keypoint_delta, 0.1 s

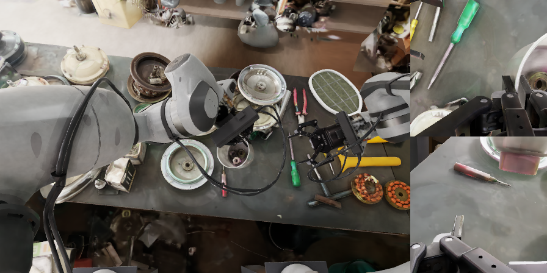R 309 718 288, -87 46 -19, -30 -19 93, 84. L 145 663 295, 57 80 -19, -76 43 -48, 7. Camera 859, 2 91 42, 100 -3 0

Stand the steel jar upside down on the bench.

R479513497484482509499489505 L471506496525483505513485494
